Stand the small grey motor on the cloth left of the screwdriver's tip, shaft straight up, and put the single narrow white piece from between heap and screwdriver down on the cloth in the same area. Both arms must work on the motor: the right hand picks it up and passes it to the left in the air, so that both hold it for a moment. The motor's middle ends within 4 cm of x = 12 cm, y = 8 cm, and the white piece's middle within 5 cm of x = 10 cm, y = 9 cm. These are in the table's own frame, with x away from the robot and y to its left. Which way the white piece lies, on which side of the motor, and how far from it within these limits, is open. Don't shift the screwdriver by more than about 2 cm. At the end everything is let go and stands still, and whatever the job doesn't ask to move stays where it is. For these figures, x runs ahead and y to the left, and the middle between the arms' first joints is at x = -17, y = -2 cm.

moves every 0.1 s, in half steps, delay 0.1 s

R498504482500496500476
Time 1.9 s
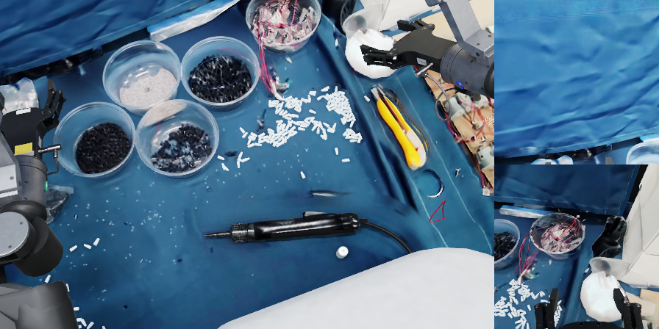C570 R552677369454560565581499559070e589666250 L413674342476528593597501525071e454667204

R498508467500492500476
R498520428498486499484
R495528399498480499500
R496538378496476499500
R497542372496476499500
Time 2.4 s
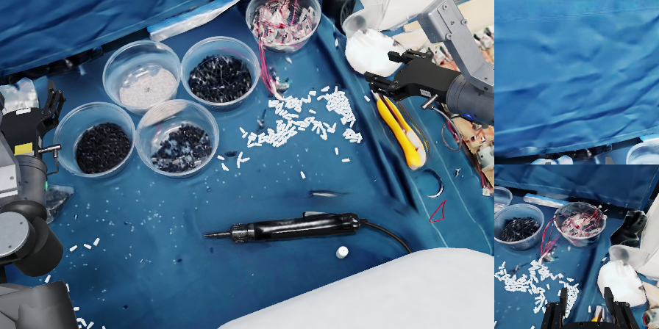C570 R550681350444559558571499570047e593663235 L413674342476528593597501525071e454667204

R497542370496476499500
R497542370496476499500
R497542372496476499500
R495544371494476498500e533426410
R495544371494476498500e540418419
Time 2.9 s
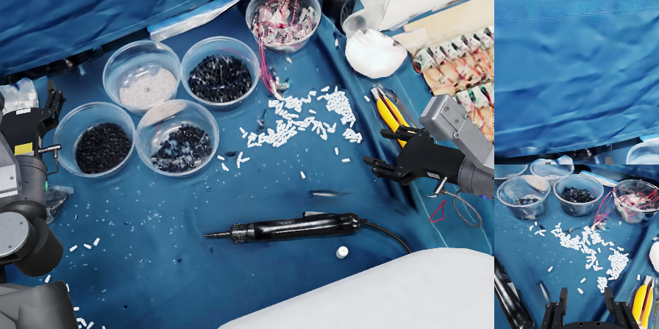C570 R548689319433559544553498585047e598651211 L413674342476528593597501525071e454667204

R494548367494474498500
R492544379494476498500
R492542389494478498500e527432459
R491534413496482499500e531442476
R494532427496486499500
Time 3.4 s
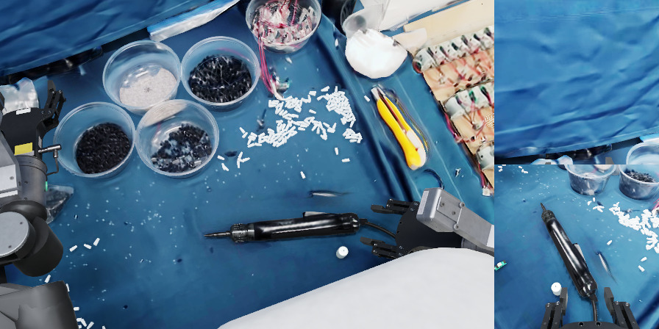C570 R545699291426561528535499594047e604636197 L413674342476528593597501525071e454667204

R495522453498490499500
R497514469
R499506487
R500504494e512492503
Re513494505
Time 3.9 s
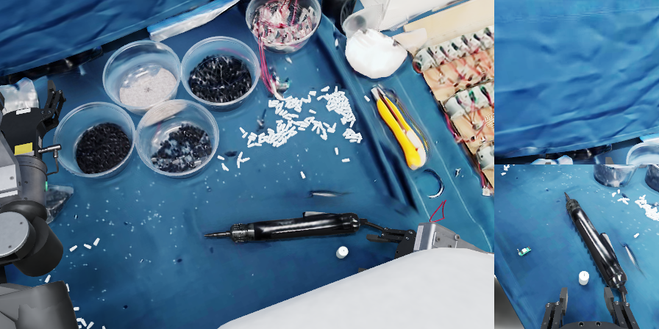C570 R545702285425561525531499595047e606631195 L413674342476528593597501525071e454667204

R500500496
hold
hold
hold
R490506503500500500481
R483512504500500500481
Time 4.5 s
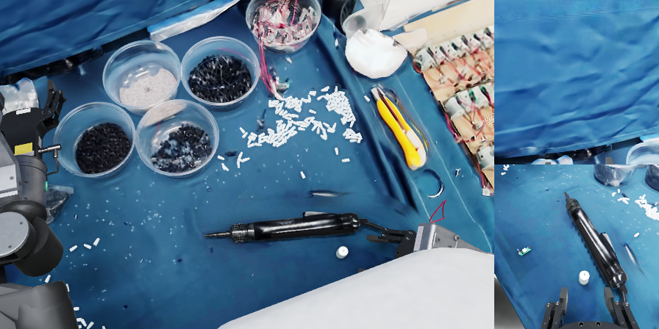C570 R544702285425562524531500595040e607631196 L413674342476528593597501525071e454667204

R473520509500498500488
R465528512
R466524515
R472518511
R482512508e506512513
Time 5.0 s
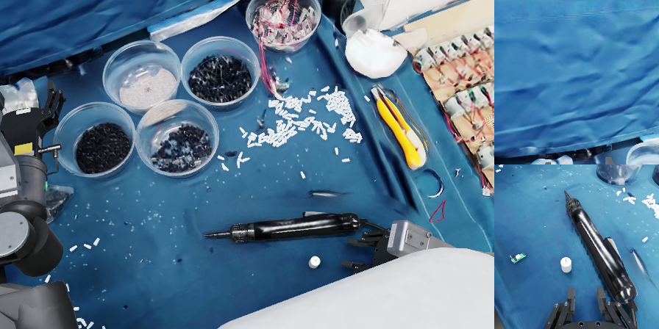C570 R537708287425562524530500595028e606636199 L413674342476528593597501525071e454667204

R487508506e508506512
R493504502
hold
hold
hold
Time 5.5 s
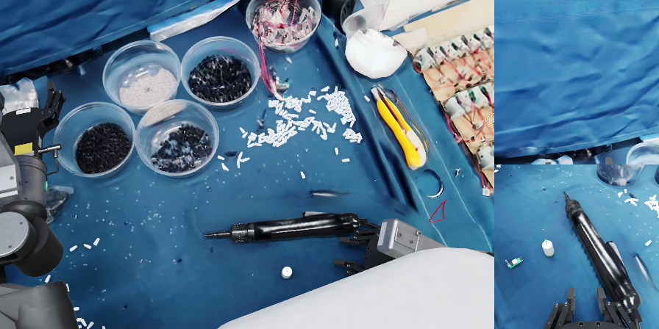C570 R536709287425562524530500595028e607638202 L413674342476528593597501525071e454667204

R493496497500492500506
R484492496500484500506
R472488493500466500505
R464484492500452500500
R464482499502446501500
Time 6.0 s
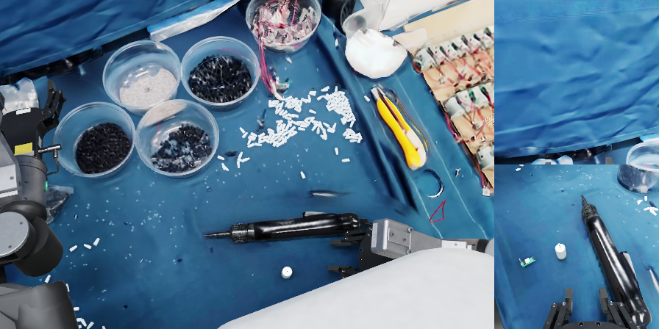C570 R531707285422562505508501600034e612641212 L413674342476528593597501525071e454667204

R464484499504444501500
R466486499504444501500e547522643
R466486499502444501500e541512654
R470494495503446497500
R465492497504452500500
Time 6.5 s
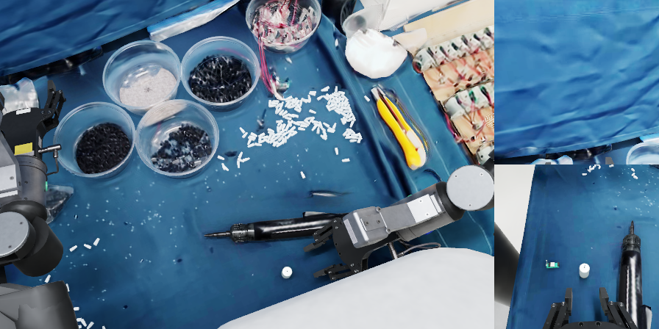C570 R522704282429562467459502591034e620648241 L413674342476528593597501525071e454667204

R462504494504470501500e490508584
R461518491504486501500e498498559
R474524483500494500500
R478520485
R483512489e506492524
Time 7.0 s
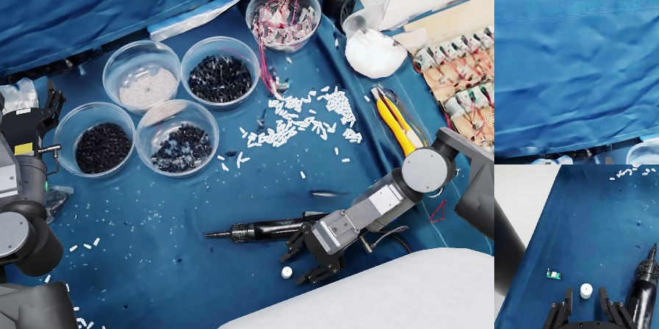C570 R515708279434562458447500585034e618650256 L413674342476528593597501525071e454667204

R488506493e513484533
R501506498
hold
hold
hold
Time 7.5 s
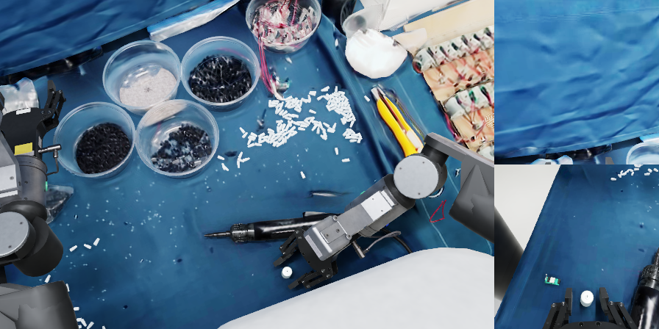C570 R513709278433562458446500584034e619649259 L413674342476528593597501525071e454667203

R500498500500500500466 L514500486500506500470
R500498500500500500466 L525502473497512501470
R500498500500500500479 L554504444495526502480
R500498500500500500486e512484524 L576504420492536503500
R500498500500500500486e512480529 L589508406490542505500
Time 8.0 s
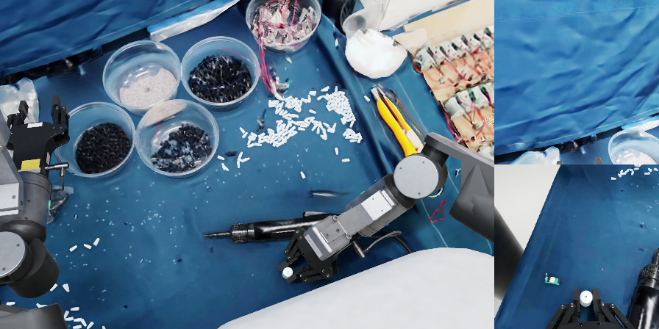C570 R513709278433562458447500585015e619648259 L421674334489530595599501511041e452665195

R504502500501498498486 L595510402490544505500
R498488499 L595512402491544505500
R494478500 L596514403490542503500
R487454501e511482521 L597516405490542503500
R482434502e512478529 L599514406491544505500
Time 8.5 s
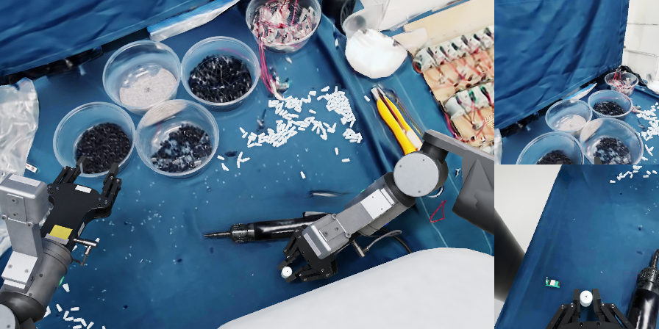C570 R512706278434562458447501585015e621646263 L446676311524537590596504472041e444654171

R477432504 L600518408490544505500
R469438503 L602520409490544505500
R464452503 L605524412490544503500
R463466501 L609528414490546503500
R470480499e488500525 L605530425490542503500
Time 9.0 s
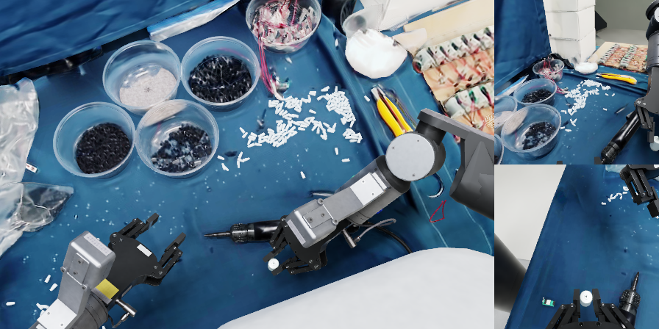C570 R505692278434562458447501585015e620644269 L475682286558545568575503434041e437642161

R479490498e494494526 L598530436491540501500
R493498502 L584526451494532500500
L565524465495526502500
L545518479497518501500
L526512489497510501500
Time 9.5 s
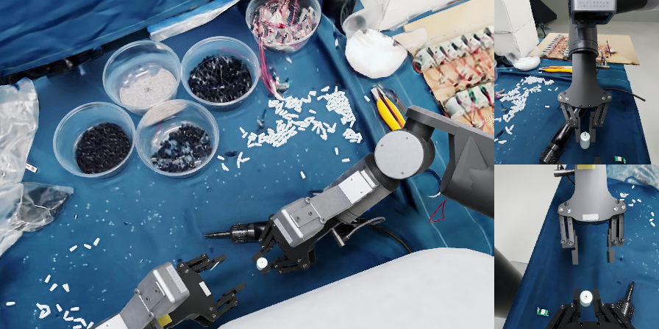C570 R502690278434562458446500584015e619644272 L494688275572550549556501417041e432641163

Re505490509 L513506494
Re505490509 L506502496
hold
hold
hold
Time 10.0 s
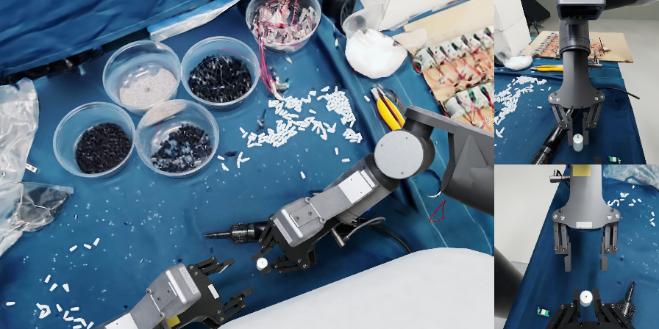C570 R502690278434562458446500584015e619643273 L495689274573550547554500416041e432642165

hold
L509506504
L514510508
L522518515
L528526522
L526522521
L520516521
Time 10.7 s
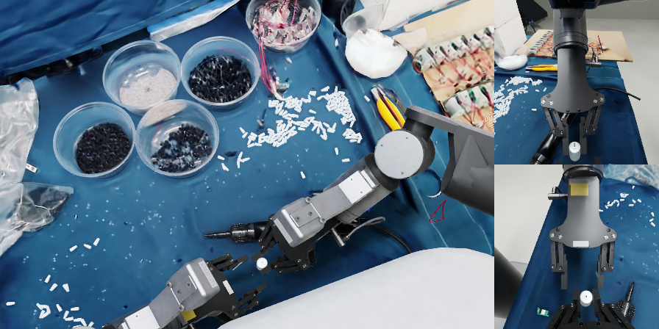C570 R502690278434562458446500584015e619643273 L502693277573550546553500415041e435646167

L511510515
L506506511
L501504509
L497502507
L496502505
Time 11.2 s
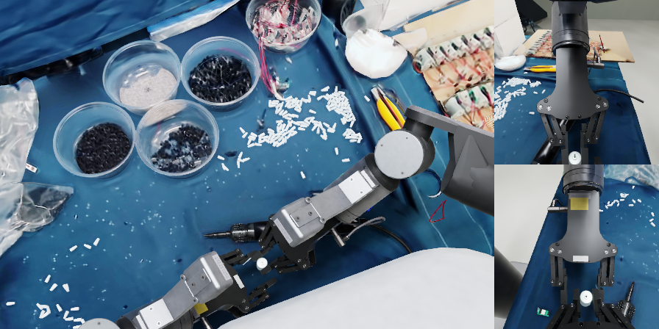C570 R502690278434562458446500584015e619643273 L504694279573550546553500415041e436649169

L496502505
L496502505
L496502505
L496502505
L496502505
L499502504
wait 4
L498500499501500498460
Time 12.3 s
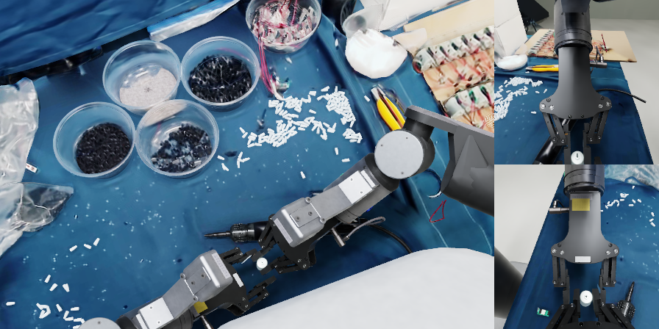C570 R502690278434562458446500584015e619643273 L504695279573550547554500416041e436649170

L498500499501500498460
L498500499500500500473
L500500500500502500486
L500500500500502500486
L501500498500500500486
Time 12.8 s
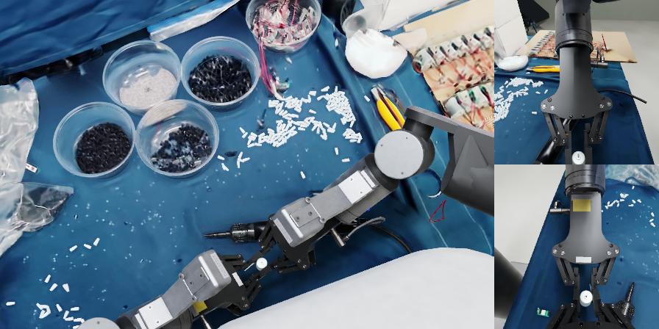C570 R502690278434562458447500585015e619643273 L503695280573550547554500416015e436649170

hold
hold
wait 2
R500498500500500500514
R500498500500500500514
R512490509500500500512
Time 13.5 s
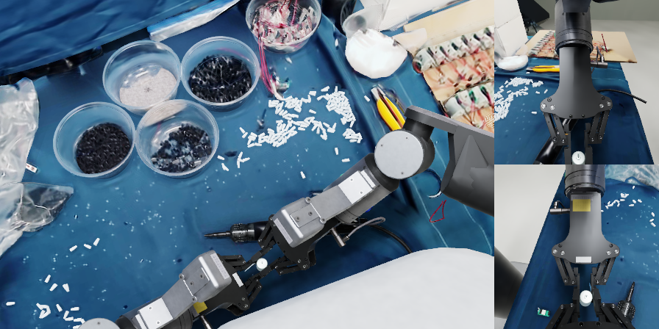C570 R502690278434562458446500584025e620642275 L503695279573550547554500416015e436649169

R521482517
R537480542510484495500 L486498503
R549480562520468493500e497462561 L474498505
R539488582532458491500e475466580 L442504510499498502490
R532498582537450487500 L421506514499496502490
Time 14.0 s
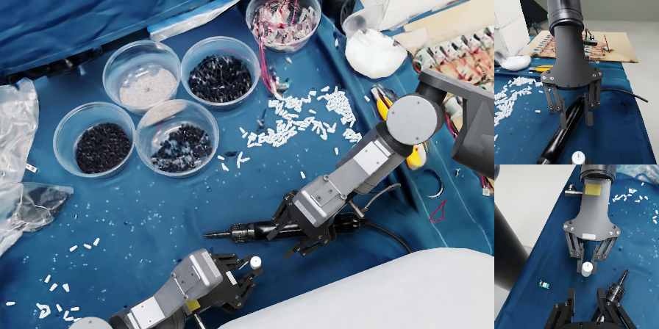C570 R512687289447570453430494571028e618636284 L498694280573549547555500416015e435648170

R519502576537448489500 L405514518499494502490
R511504571536448491500 L403518518499494502490
R519510572538446485500 L407526517499494502490
R520512575540446486500 L414532518499494502490
R516518573539446488500 L428540513499494502490
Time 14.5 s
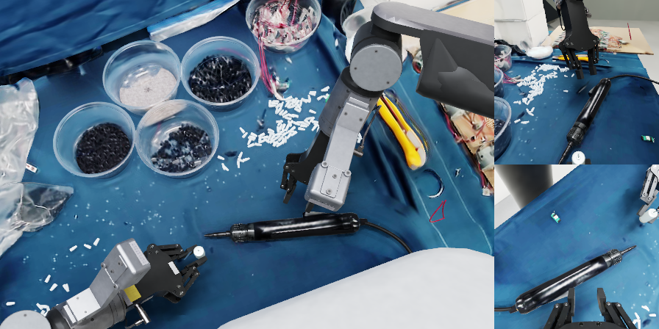C570 R518691306478589461404488526028e607623304 L476699285570549551559500419015e430646172

R514522568537446487500 L442544511
R511532554533452487500e451462537 L463546507
R510538547529456488500 L476544506498498499490
R509540532521466489500 L488538502
R505540519516474493500 L496532500
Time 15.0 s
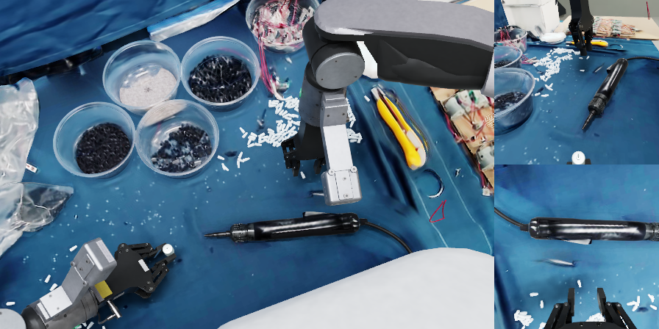C570 R522698319499598482401496485028e598614313 L466709287568550553561501421015e430648175

R503532508508484497500e480480513 L503522499
R504524501503490497500e482470514 L503514497
R503506508503494497500 L503506499
L503502499
L504500500
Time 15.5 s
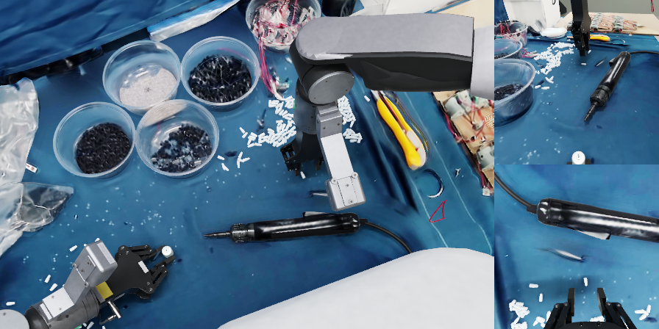C570 R523704322503599488403500474028e594611315 L465713287568550553561501421015e431650176

L505502498
L503502497
L503500497
L503500497
L503500497
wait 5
R499512502500500500486 L500500500500500500522
R499522504500500500486 L500498500500500500522
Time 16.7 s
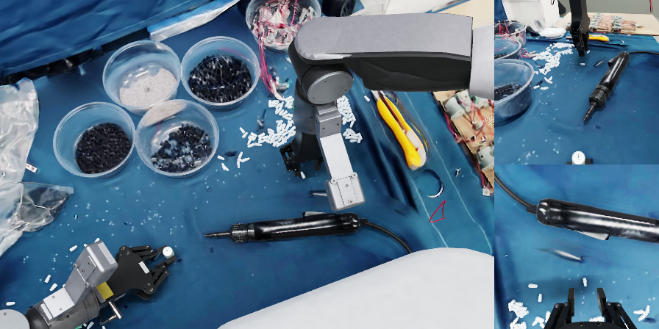C570 R522705322503599488403500474024e593611315 L466713287568550553561500421017e430649176

R499534502500500500491 L490490492500500500518
R500540500e480492507 L479484483
R501538498e479486509 L452462468
R504526506 L437442454
R500516504 L431432451
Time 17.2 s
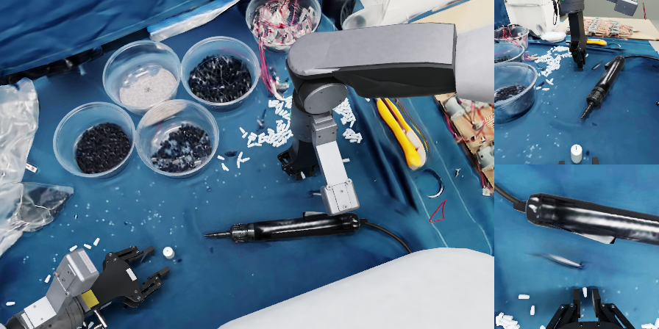C570 R522713322503599488403500474015e590611316 L458705281569549553561500421035e427643172

R500512500 L437428452
R501508498 L456446465
R501504498e491484505 L470466478
Re491484505 L487484489
L494496498e489486500
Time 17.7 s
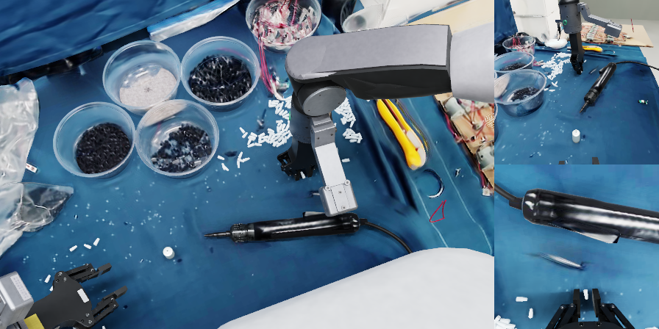C570 R522714322503599488403500474015e589610317 L449693274568550553561500421035e422632165

Le490490503
hold
L497500503
L497500503
hold
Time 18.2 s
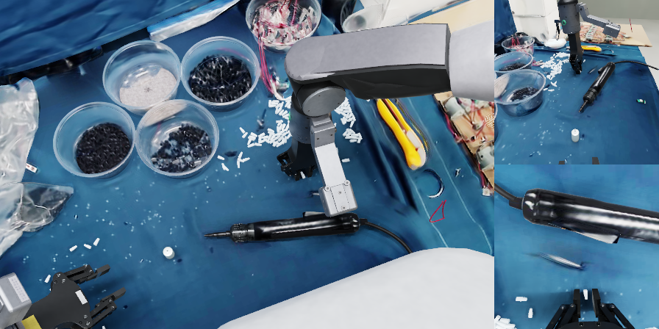C570 R522714322503599488403500474014e588610317 L449693273569550552561500420035e421630164

L497500503
L497498503
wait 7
R502502501500500500495
R502504501500500500495
R500506500501500498495
R500506500501500498495
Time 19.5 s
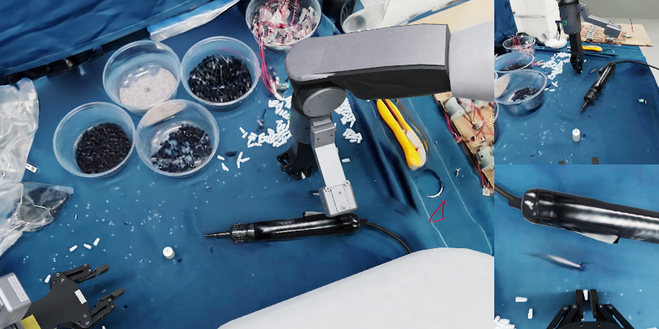C570 R522715322503599488403500474007e588609317 L449693274569550553561500421035e421630164

R503504499500500500495
R504502500e497490503
R506492500e499484504
R506480502
R501450503500500500506
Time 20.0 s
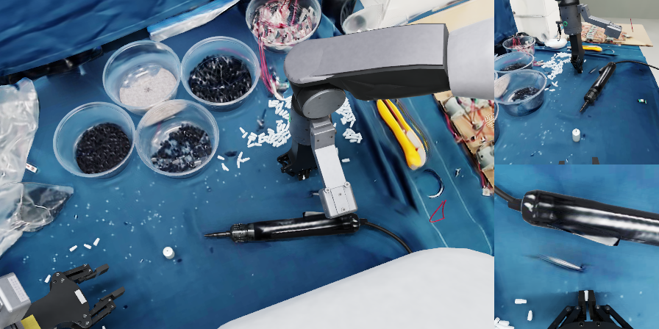C570 R522714322503599488404500474003e588607318 L449693274569550553561500421035e421630164

R498428506
R495434507
R497448507
R499472504e499470502
R498488506e495478502
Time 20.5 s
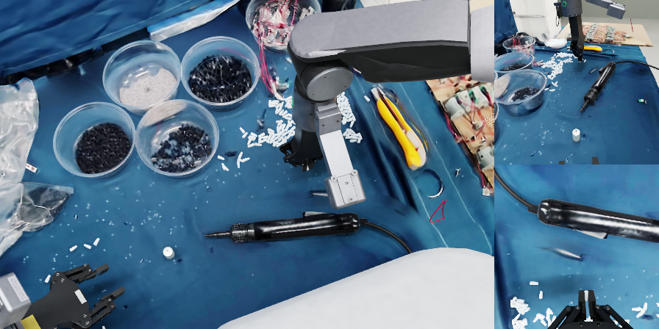C570 R522701322503599488403499474003e590602318 L449693274569550553561500421035e421630164

R500494504
R497496501
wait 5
R490494487500502500500
R481492473500504500500
R454490441500510500500
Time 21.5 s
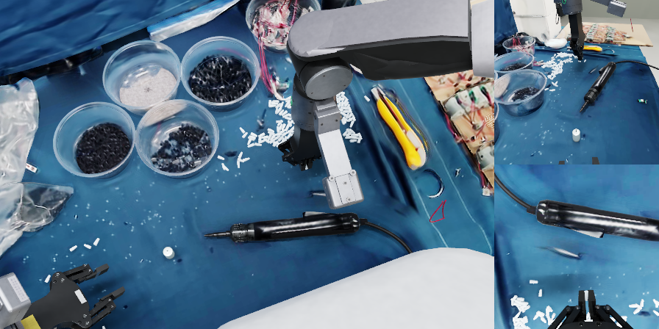C570 R520700320503599488403500476003e587599318 L449693274569550553561500421035e421630164

R435488419500516500500e448490512
R420490404497520501500e430492513
R416492409500522500500
R408496410500524500500
R407500408497526501500
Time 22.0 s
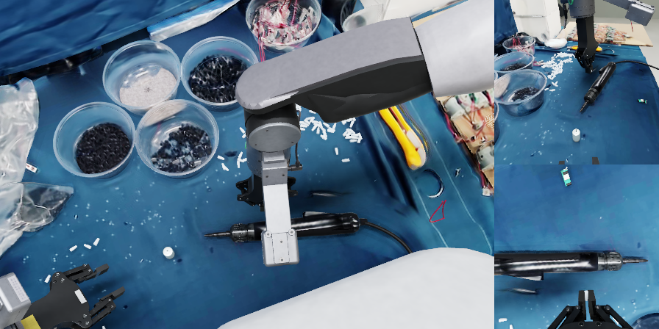C570 R503698301501599488400500496003e574600320 L449693274569550553561500421035e421630164

R404506411497524501500
R401512414497524501500e394530484
R405524420497520501500e397532477
R414532430498516499500
R432544443498508499500
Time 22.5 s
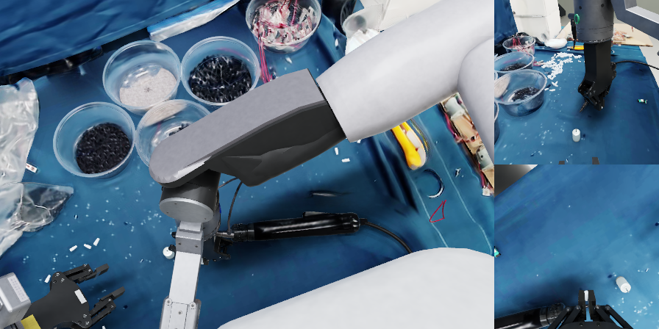C570 R477702279497599487402500521003e550608317 L449693274569550553561500421035e421630164

R447552455
R467554474
R481550484
R492536493
R497524497
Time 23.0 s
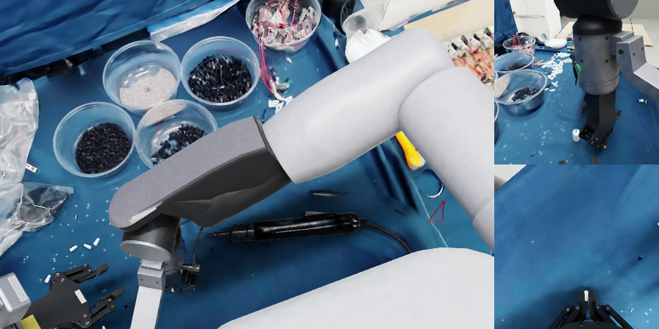C570 R468713272497599487402500521003e539616311 L449693274569550553561500421035e421630164

R498512499e504518495
R500504500e505514498
hold
hold
hold
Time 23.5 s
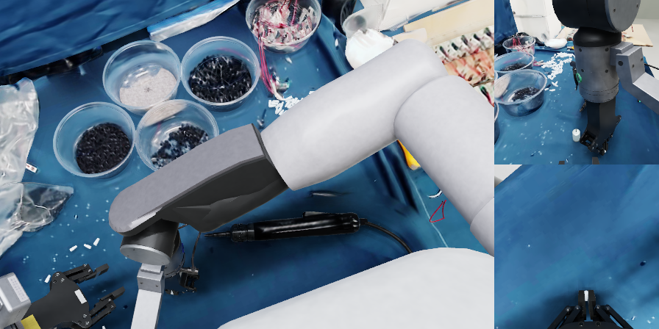C570 R468714272497599487402500521003e539618310 L449693274569550553561500421035e421630164

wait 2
R500498500500502500514
R500496500500502500509
R500488500500500500505
R502478501
R507454505
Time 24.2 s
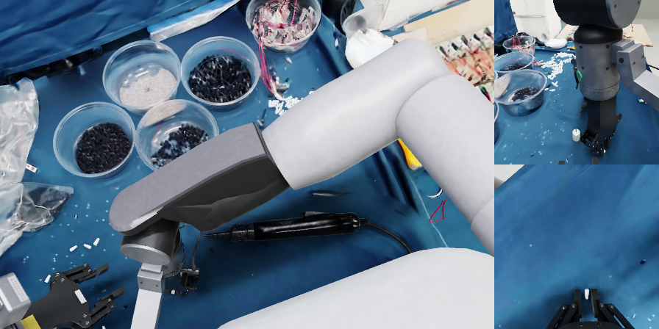C570 R468712272497599487402500521012e540617311 L449693274569550553561500421035e421630164

R514434508
R533426519
R551428529
R560446532
R561460530
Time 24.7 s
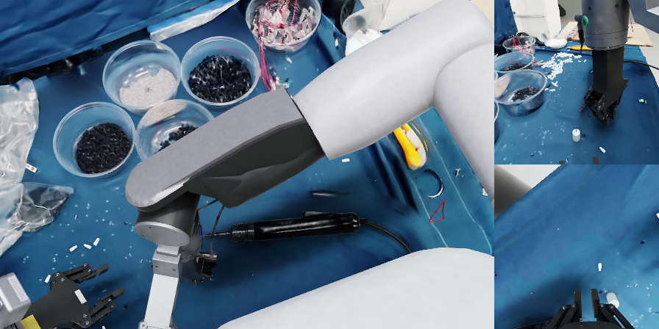C570 R477698275497599486402500521012e548609316 L449693274569550553561500421035e421630164

R547478523
R530488516e527468508
R515494506e509474504
R505496509
hold
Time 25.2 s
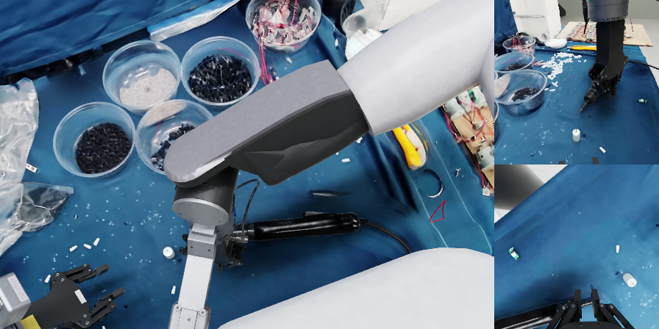C570 R485693279497599487402500521012e557603319 L449693274569550553561500421035e421630164

hold
hold
hold
hold
hold
